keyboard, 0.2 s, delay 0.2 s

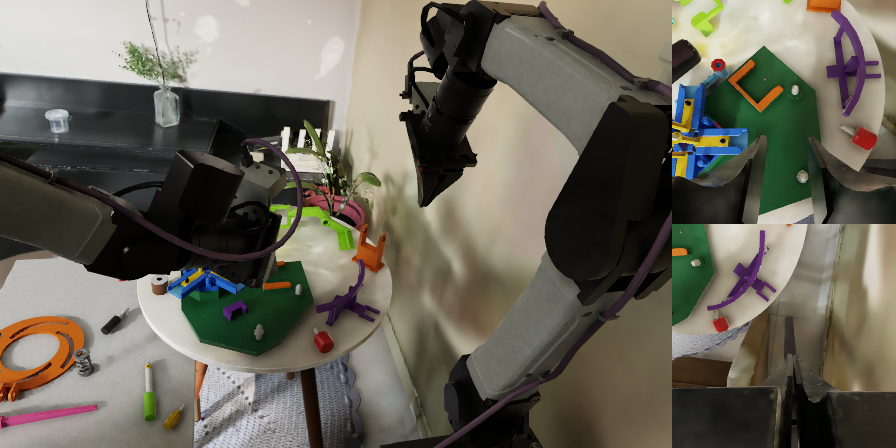R 160 322 586, -9 91 41, 98 0 22, 1. L -61 432 542, 47 45 76, 85 0 -52, 33. Camera 560, 6 55 83, 99 -11 0

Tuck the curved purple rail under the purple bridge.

L> d28 f12 s3 k1 j1
